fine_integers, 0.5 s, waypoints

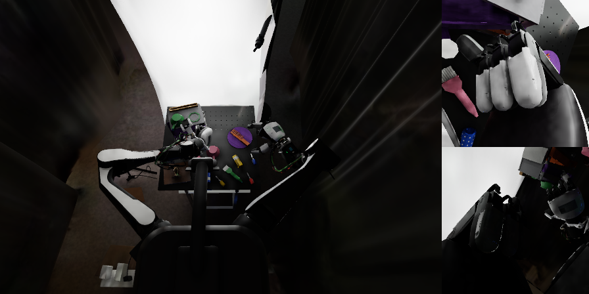R 408 -228 135, 3 96 -29, -93 -8 -37, 95, tips 31 131 71, 33 9 80, 23 74 6, 39 72 -7, 54 70 -19. L 461 75 99, 19 55 -82, 47 -78 -41, 21, tips 36 -97 73, 35 -49 75, 19 -74 13, 34 -73 -1, 48 -73 -14. Camera -162 -47 1163, 46 -2 -89, -7 -100 -1
40800,-22773,13480,-15947,11043,7821,9500,3119,13080,7124,3273,860,7958,2304,7433,582,3880,7238,-684,5420,7047,-1935,46140,7454,9893,-25204,-5696,-4398,2060,3615,-9673,7282,3550,-4944,7547,1934,-7366,1348,3404,-7327,-63,4842,-7288,-1437

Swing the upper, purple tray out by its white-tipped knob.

40806,-22780,13482,-15949,11043,7818,9500,3119,13080,7124,3273,860,7958,2304,7433,582,3880,7238,-684,5420,7047,-1935,43862,4394,9899,-23261,-9876,-3184,1319,3619,-9646,7263,3551,-4933,7551,1935,-7366,1348,3404,-7327,-63,4842,-7289,-1438
